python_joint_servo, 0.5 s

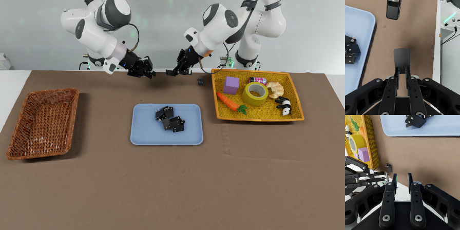R joints 6 -32 21 -157 67 123 -11, 293 -109 148, -8 69 -71, -10 -72 -69, 23. L joints -30 -22 -27 -149 -58 139 69, 256 4 134, -10 -54 -84, -97 -15 21, 15. Camera 1033 -45 868, -58 3 -81, 2 100 2
right.servo_j([0.103, -0.560, 0.368, -2.748, 1.166, 2.138, -0.198])
right.gripper.move(0.023)
left.servo_j([-0.525, -0.382, -0.472, -2.603, -1.008, 2.429, 1.204])
left.gripper.move(0.015)

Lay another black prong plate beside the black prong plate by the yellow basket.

right.servo_j([0.039, -0.398, 0.494, -2.543, 0.954, 2.232, -0.094])
right.gripper.move(0.024)
left.servo_j([-0.532, -0.477, -0.479, -2.657, -0.805, 2.399, 1.481])
left.gripper.move(0.000)
